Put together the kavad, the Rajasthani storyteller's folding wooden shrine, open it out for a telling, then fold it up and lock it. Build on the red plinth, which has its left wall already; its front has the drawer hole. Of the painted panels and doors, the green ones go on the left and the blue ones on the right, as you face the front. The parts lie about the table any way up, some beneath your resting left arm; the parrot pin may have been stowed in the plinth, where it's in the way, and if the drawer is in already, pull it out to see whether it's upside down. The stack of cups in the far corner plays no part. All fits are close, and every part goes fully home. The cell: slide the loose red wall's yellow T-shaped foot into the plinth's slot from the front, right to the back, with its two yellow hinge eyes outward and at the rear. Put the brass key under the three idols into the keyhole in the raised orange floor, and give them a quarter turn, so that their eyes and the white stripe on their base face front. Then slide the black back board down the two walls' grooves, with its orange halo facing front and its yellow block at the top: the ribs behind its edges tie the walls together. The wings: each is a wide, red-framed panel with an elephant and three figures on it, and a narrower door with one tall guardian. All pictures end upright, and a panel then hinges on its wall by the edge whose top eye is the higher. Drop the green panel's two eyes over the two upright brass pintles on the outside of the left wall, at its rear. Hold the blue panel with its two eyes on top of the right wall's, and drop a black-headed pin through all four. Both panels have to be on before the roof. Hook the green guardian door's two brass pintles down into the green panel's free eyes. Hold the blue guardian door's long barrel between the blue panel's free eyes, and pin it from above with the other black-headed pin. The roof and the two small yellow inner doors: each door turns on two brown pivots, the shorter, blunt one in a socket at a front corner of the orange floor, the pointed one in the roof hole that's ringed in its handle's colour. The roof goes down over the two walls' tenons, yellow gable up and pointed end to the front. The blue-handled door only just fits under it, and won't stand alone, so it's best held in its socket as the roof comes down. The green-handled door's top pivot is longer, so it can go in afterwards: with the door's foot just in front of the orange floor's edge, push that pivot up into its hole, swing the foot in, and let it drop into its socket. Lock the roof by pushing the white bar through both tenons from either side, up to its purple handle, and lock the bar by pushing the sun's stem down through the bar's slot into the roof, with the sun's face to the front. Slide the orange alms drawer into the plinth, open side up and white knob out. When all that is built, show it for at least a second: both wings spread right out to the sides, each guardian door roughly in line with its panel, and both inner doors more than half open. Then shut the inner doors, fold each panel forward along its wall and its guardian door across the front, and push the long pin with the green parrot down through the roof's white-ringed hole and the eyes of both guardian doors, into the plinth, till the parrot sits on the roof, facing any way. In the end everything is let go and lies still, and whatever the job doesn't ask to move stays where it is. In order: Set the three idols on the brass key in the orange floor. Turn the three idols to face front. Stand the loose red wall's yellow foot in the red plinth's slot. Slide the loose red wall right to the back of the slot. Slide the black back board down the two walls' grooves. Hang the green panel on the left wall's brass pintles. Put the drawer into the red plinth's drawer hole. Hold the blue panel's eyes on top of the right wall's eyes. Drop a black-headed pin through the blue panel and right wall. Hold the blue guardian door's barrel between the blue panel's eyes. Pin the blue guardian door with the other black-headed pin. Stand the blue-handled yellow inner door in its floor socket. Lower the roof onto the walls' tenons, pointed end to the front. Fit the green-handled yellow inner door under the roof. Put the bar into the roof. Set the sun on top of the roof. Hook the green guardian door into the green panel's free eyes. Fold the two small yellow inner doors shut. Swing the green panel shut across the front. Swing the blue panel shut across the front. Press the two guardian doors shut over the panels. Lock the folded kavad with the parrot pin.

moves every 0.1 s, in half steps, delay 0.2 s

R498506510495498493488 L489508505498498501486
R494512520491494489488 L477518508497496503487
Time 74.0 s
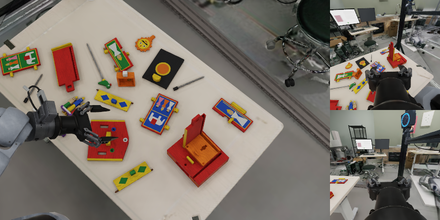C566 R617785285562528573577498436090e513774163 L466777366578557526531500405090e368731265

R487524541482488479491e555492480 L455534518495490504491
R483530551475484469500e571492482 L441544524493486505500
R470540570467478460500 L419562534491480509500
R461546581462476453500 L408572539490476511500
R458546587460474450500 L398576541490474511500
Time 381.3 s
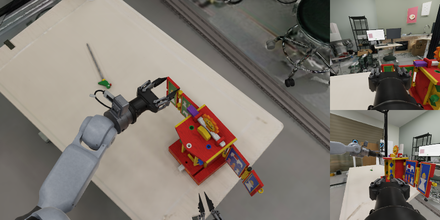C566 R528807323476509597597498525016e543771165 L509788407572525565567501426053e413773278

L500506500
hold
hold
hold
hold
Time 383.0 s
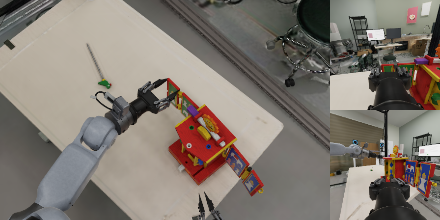C566 R528807323476509597597498525016e543771165 L510791407572525565567501425053e410772280

L500502500500500500509
L500502500500500500507
hold
hold
hold
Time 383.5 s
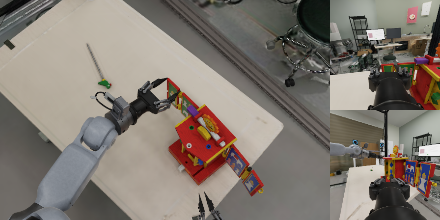C566 R528807323476509597597498525016e543771165 L510791407572525565567501426062e409771279

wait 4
L492496492
L484492483
L468490468
L460490459
L457494453
L459496452
L469498464e458474470
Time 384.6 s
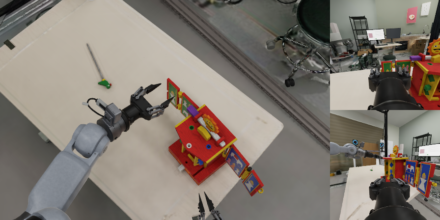C566 R528807323476509597597498525016e543771165 L502790399572525565567502425062e404769272

L478496475e462476484
L490496487
L498498495
hold
hold
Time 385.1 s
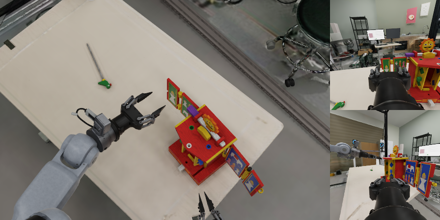C566 R528807323476509597597498525016e543771165 L497790393572525565567501426062e398765267

hold
hold
hold
hold
hold
hold
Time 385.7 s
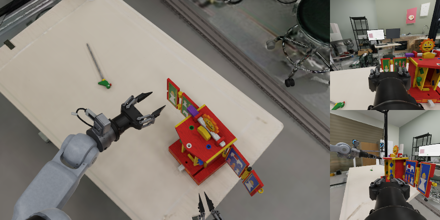C566 R528807323476509597597498525016e543771165 L497790393572525565567501426062e398765267

hold
hold
hold
hold
hold
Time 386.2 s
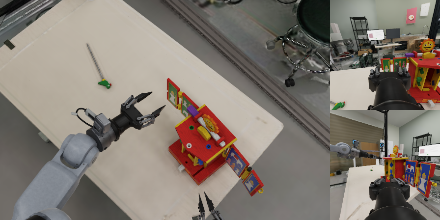C566 R528807323476509597597498525016e543771165 L497790393572525565567501426062e398765267

hold
hold
Re471510500
Re441518500
Re426520502
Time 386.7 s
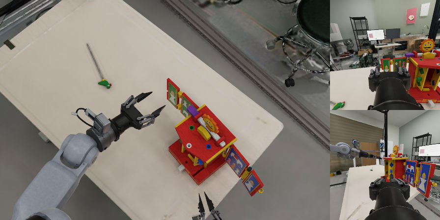C566 R528807323475509597597498525016e542771165 L497790393572525565567501426062e398765267

R504502498e428518506
R504500500e428516510
R504502500e428514515
R506500499
R505502498
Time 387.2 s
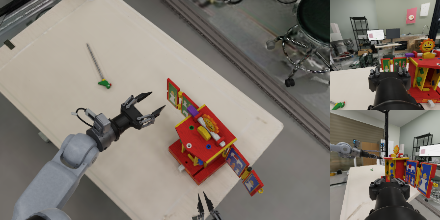C566 R528806323475509596597498525016e526775167 L497790393572525565567501426062e398765267

hold
hold
hold
R501504497499494503484 L507504490498504501460
R503508497498488505484 L513506481497510503460
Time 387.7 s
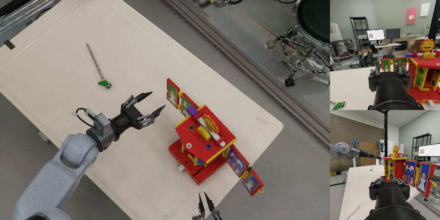C566 R528807323476509597597498525016e524776168 L497790393572525565567501426062e397764267

R514518496495478509492 L522514462496522506460
R515524494493470510500e583498535 L529520448494530507468
R524532494491460510500e605494559 L533534431493538510479
R521540493490450513500 L537542420492544512493
R528542499491452510500 L538540422494540511500
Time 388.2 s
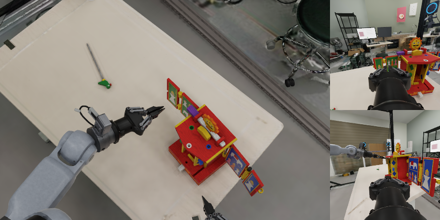C566 R528810321456509589590507543000e534776174 L503792384581530550552501415003e393762271

R527544501491454510500 L540534428496536511500
R520540506492462508500 L543526439496524506500
R523536512493470505500e567460621 L543514455499512503500
R515532513498476505500e553456614 L537508464
R515534515500480500500 L530502474
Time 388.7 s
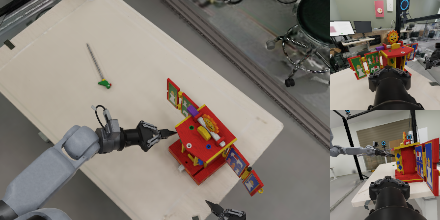C566 R532818320421506562561518577000e555771203 L513800366590538523524501403000e388757280

R509526525504496498500 L521500484
R507526525504506494500 L520500485
R499508531507520497500 L518500487
R493496538509530496500e506516434 L519502489
R487490530510532493500e508518409 L521502493
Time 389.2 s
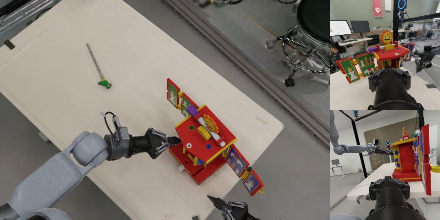C566 R534823327421505562562513578000e561765216 L519800361590538522524501403000e390759280

R476486526509532490500 L522500495
R475478528508536492500 L523500497
R476474526506536493500 L522500501
R476472526504538494500 L519502504
R479470527502540495500 L518504505
